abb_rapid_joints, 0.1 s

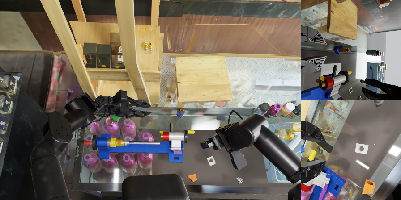R joints -47 -67 55 -112 82 -70 25, 364 -265 118, 17 19 -97, -52 85 8, 44. L joints 105 154 51 -52 79 -30 -41, 517 9 111, 8 -88 -47, -100 -9 -1, 28. Camera 52 12 1342, 39 -1 -92, 2 -100 2
T_ROB_R: MoveAbsJ [-47.5,-66.8,55.2,-111.7,81.9,-70.3,25.1], vmax, fine, tool0;
T_ROB_R: g_MoveTo 44.1;
T_ROB_L: MoveAbsJ [104.6,154.5,50.9,-52.3,78.7,-30.3,-40.8], vmax, fine, tool0;
T_ROB_L: g_MoveTo 27.6;

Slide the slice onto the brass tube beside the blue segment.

T_ROB_R: MoveAbsJ [-46.2,-67.2,56.0,-110.6,75.0,-70.9,33.5], vmax, fine, tool0;
T_ROB_R: g_MoveTo 44.8;
T_ROB_L: g_MoveTo 27.5;
